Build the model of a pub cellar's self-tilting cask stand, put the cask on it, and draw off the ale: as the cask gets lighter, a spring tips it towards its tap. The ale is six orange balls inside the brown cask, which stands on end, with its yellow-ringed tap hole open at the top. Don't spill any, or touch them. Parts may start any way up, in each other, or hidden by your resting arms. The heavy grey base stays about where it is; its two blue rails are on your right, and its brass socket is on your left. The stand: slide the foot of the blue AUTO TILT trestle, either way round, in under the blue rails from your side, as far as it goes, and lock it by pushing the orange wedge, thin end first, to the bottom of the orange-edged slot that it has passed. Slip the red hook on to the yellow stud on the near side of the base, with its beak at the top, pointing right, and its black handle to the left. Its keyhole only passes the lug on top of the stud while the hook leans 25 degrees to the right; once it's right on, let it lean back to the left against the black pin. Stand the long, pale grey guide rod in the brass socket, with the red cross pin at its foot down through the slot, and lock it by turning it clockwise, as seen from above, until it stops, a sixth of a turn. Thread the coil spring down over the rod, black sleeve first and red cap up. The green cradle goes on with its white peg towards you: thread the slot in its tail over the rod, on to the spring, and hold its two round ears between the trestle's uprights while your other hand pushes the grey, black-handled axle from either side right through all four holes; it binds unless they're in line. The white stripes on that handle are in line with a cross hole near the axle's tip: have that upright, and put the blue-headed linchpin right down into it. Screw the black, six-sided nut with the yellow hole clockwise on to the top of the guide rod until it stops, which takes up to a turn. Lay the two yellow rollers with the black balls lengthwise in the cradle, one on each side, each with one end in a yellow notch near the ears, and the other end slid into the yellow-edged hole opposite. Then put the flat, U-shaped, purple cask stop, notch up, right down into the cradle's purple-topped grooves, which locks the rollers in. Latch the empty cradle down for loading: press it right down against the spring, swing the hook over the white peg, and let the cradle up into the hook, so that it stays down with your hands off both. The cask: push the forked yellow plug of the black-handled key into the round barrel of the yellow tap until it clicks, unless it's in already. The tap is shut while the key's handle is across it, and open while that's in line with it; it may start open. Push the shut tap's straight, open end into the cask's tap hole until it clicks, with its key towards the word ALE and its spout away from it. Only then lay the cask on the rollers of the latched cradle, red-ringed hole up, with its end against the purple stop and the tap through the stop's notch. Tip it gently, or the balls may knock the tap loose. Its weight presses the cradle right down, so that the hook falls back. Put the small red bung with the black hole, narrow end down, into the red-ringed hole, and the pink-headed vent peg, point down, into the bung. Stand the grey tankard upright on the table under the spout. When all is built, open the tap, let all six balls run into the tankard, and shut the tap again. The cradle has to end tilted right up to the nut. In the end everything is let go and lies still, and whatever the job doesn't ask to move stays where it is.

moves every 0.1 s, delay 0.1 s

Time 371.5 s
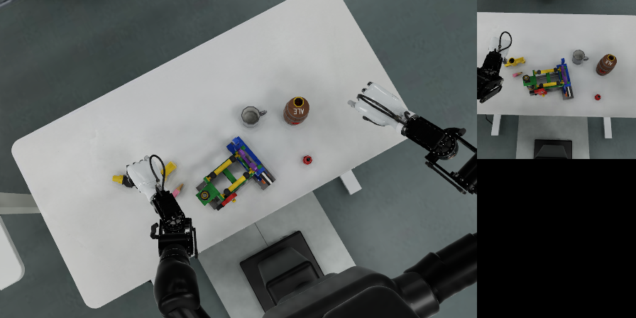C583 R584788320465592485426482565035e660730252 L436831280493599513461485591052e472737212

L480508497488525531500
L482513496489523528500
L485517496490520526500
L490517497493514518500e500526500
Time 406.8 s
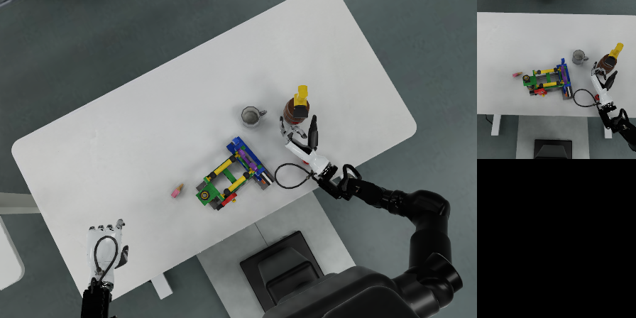C583 R549827324500535594400500499083e630792255 L431789236531592522485482597052e449742135

R498512510e488511492
R499516504
R499507503500500500460
R498500502500500500460
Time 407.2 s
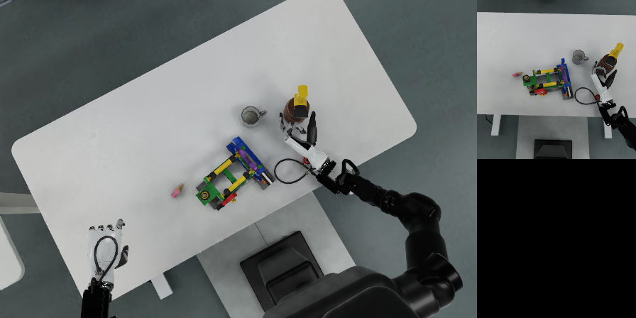C583 R549832328500535594400500500076e626795253 L431789236531592522485482597052e449742135

R498497501500500500460
R499497501501500500460
R499498501501499500460
R500498501501500500460
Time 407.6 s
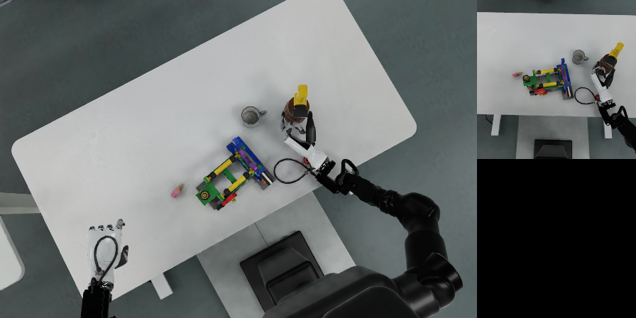C583 R549832328500535594400501500070e625795253 L431789236531592522485482597052e449742135

R499497501
R499498501
R499498500
hold
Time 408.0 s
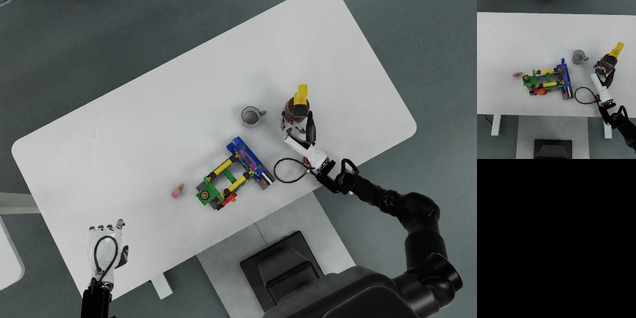C583 R549832328500535594400501500070e626795253 L431789236531592522485482597052e449742135

hold
R500485500
R500471500
R502469501
R504473502
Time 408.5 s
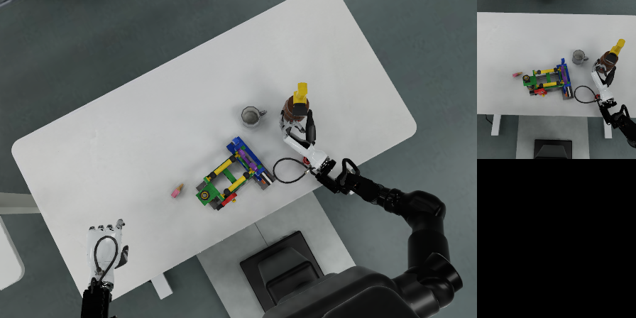C583 R547825328499535594400500499070e629793254 L431789236531592522485482597052e449742135

R503485502e509497498
R503494502e504501496
R502505498
R500504498
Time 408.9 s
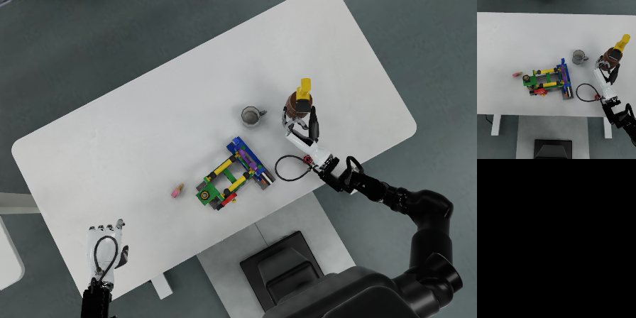C583 R548819329500534594400501500070e632791255 L431789236531592522485482597052e449742135

R500502499
hold
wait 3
R498498499502493495490
R496497498503487490490
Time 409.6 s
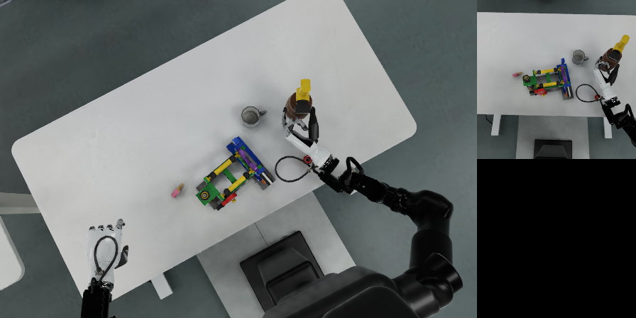C583 R548820328498534594400502497070e633790255 L431789236531592522485482597052e449742135

R499491500506483486490
R499488500508480484490
R502486498509479484490
R503485496509479484490
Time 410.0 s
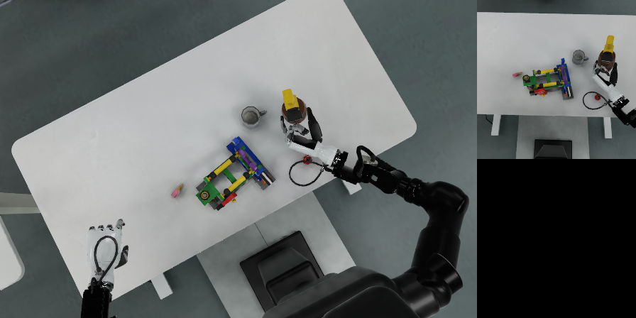C583 R546819324478530593407523471070e639781261 L431789236531592522485482597052e449742135

R505484492508478484490
R506482490507478485490
R508481487507478486490e511470507
R508482485508478486490e508472506
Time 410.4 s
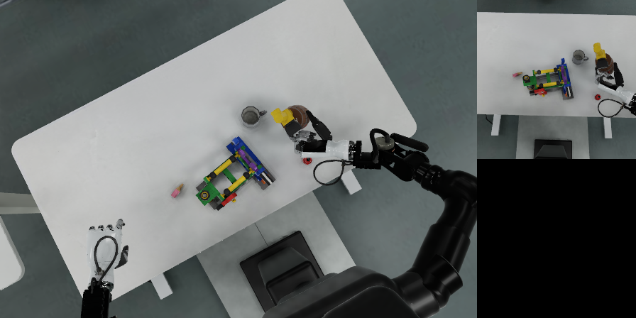C583 R547814317451530582434549443070e644767266 L431789236531592522485482597052e449742135

R509489488509481483490
R508491493512483481490
R503491495515484483490
R499492495516484485490
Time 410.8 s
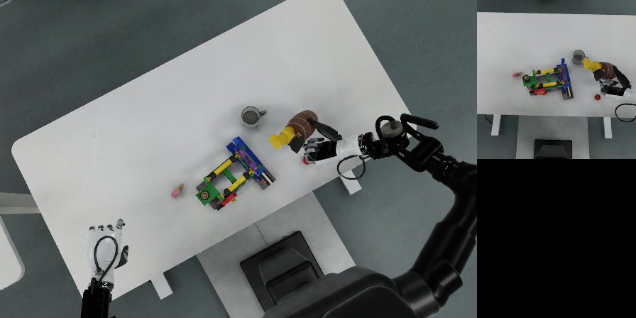C583 R551814311439534572464569437070e645758269 L431789236531592522485482597052e449742135

R496492493516482486490
R494492493516481487490e488476511
R493491493516481489490e486474511
R490484496518480491490
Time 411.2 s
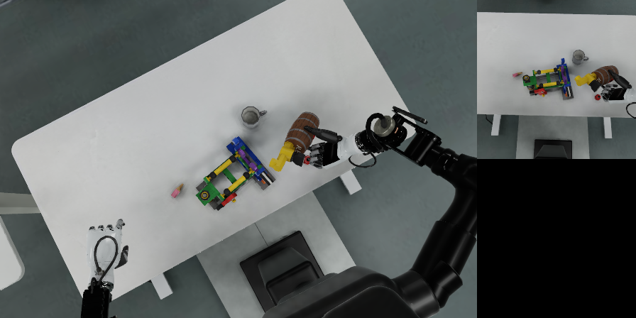C583 R551816306429535561499586449070e641749272 L431789236531592522485482597052e449742135

R492487495517480490490
R492488495517479490490
R489481499518477492490e465451506
R489482498517477491490e463454502
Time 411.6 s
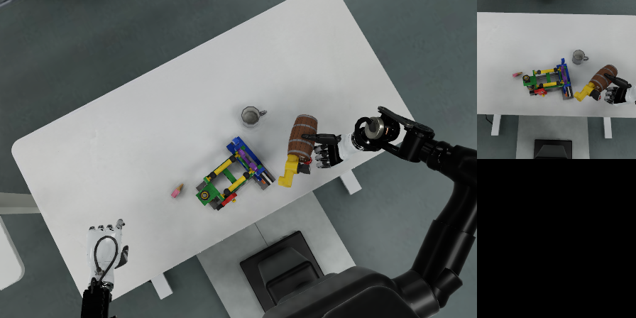C583 R553817302419538545528592472070e632736275 L431789236531592522485482597052e449742135

R488481499517477491490
R492487497516476490490
R497491496514476489490
R496491496513476489490
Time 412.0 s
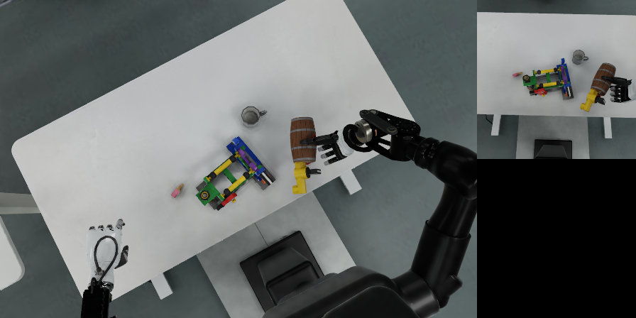C583 R554814301414544526547588504070e618721275 L431789236531592522485482597052e449742135

R497493497513476489490
R498495497513476489490
R500497497511477488490
R499497497511476488490e464484486
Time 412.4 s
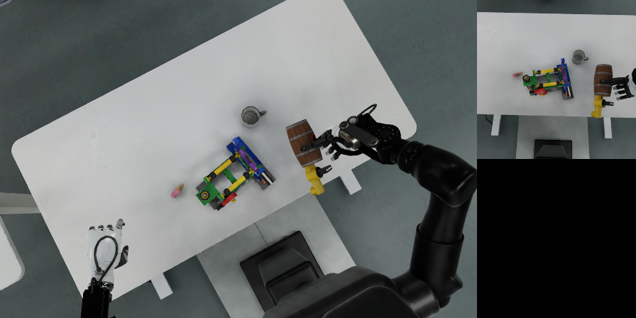C583 R555813299418557505554575537070e606713271 L431789236531592522485482597052e449742135

R496496499511475489490
R494496498511475489490
R493497500511476490490e466491482
R491497499510475490490e464492479
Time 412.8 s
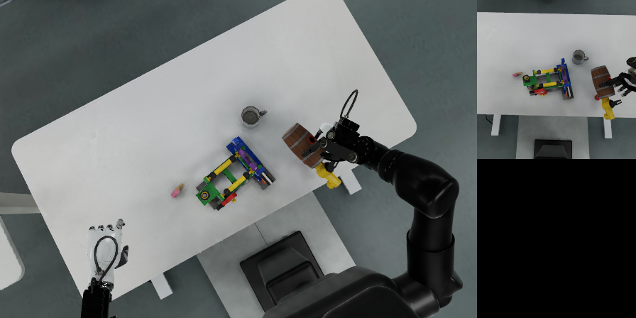C583 R555813299430571488547558566070e594708266 L431789236531592522484482597052e449742135

R485496499511473491490
R484496500511474492490
R481495500511474493490
R476493499511474495490
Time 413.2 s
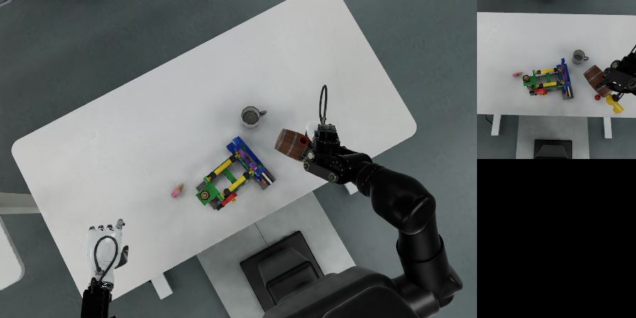C583 R551812299448582476524541588070e582706259 L431789236531592522484482597052e449742135

R471491498511474497490
R468490499511474498490
R463487496511474500490
R460485493511474501490
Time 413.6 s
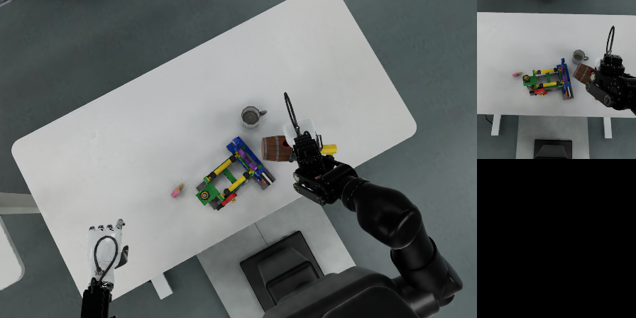C583 R539809298462588471489526596070e576705252 L431789236531592522484482597052e449742135

R459483489511476504490e501495495
R458482487509477506490e507495502
R463483490507481506490
R461483489507481506490
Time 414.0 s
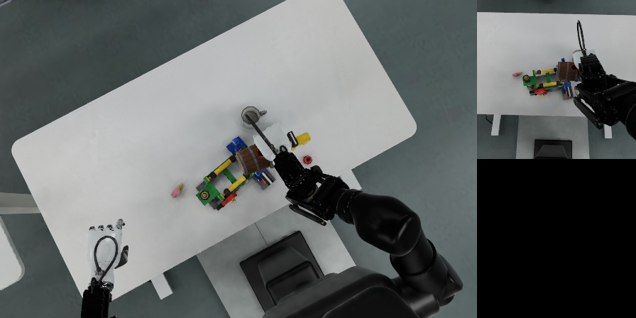C583 R522803293468590471454512588070e575704250 L431789236531592522484482597052e449742135

R463489487507483506490e501504506
R467496487506486505490e501508512
R480509492502494503490
R484516492500498501490
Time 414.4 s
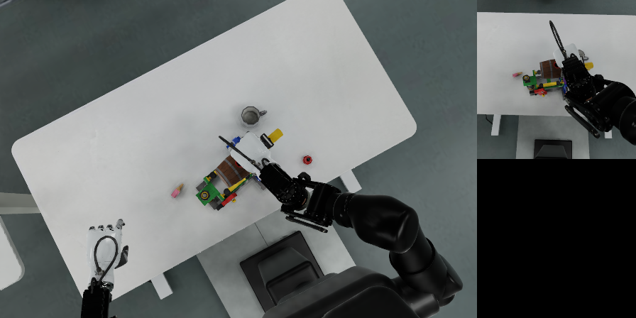C583 R507800287468591472434500575070e574706251 L431789236531592522484482597052e449742135

R487518491
R489517492e494517510
R494510496e499511510
R500504502
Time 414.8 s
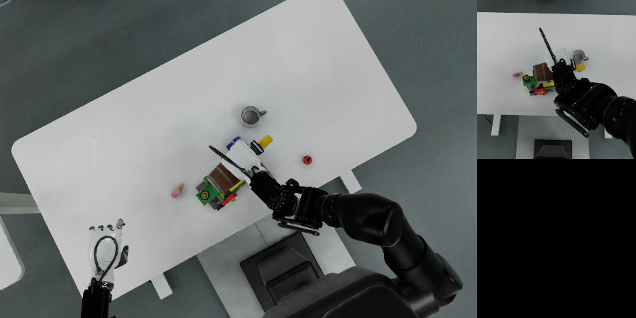C583 R502806282469591471432500574070e570711252 L431789236531592522484482597052e449742135

R500498503
R499498502
R499498502
R499498502
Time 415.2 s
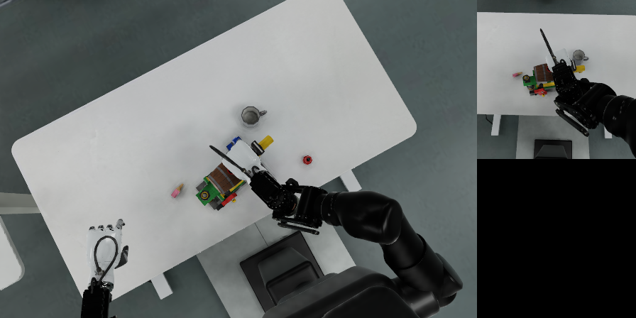C583 R503807283469591471433501574070e570712253 L431789236531592522484482597052e449742135

R499498502
hold
hold
hold
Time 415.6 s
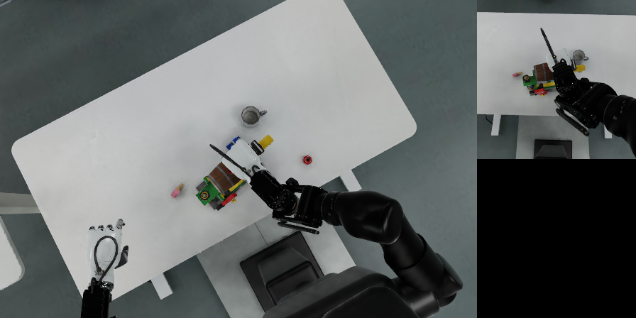C583 R502807283469590471433500574070e570712253 L431789236531592522484482597052e449742135

hold
R498503497501500499490
R497506494502501498490
R498506494
R499504496
R500502499
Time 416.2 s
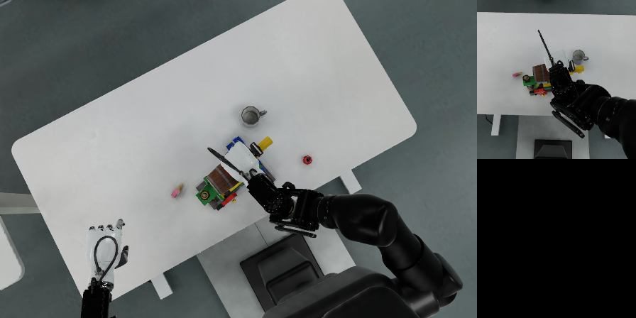C583 R502808282469591473434500575070e568713252 L431789236531592522484482597052e449742135

hold
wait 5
R500502499
R500503499
hold
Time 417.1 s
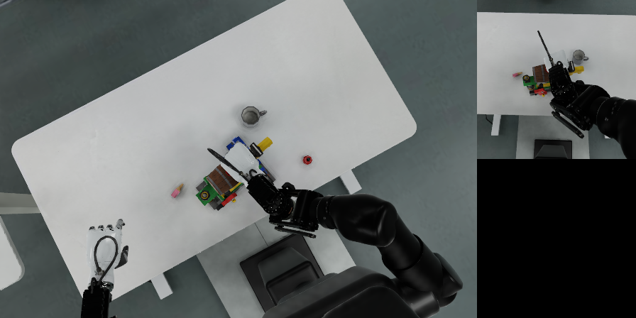C583 R502809282470591473434500575070e568713252 L431789236531592522484482597052e449742135

R500501500e504504508
R500502500e504504508
R502503502
hold
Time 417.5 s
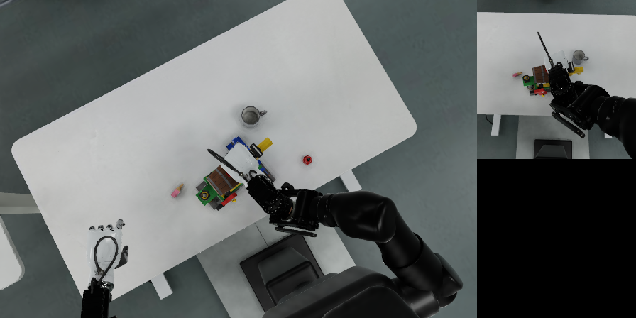C583 R502810281470591473434500575070e568714254 L431789236531592522484482597052e449742135

R499501500
R499502500
R499502500
hold
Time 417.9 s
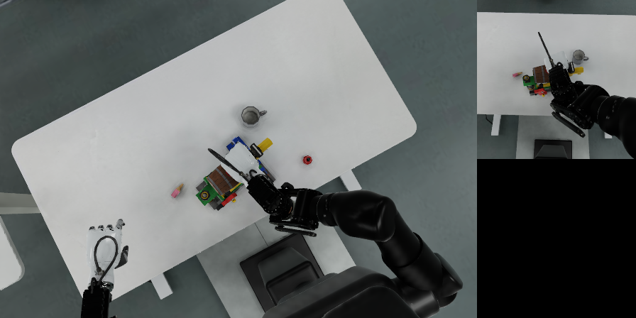C583 R502810282470591473434500575070e568715254 L431789236531592522484482597052e449742135

R499501499
R499502499
R499503499e502504506
R500503499e502504506
